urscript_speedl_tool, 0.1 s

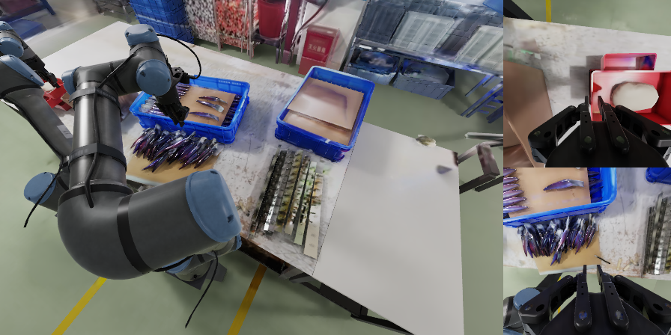R -285 550 552, 0 100 0, 93 0 -38, 22. L -1185 731 1043, 0 100 -1, -93 0 38, 22. Camera 882, 0 85 53, 100 0 0

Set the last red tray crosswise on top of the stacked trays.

speedl(in_tool([0.000, 0.000, 0.000, 0.00, 0.00, 0.00]), a=5) # right
rq_move(192) # right
speedl(in_tool([-0.002, 0.004, -0.052, 0.00, 0.00, 0.00]), a=5) # left
rq_move(190) # left
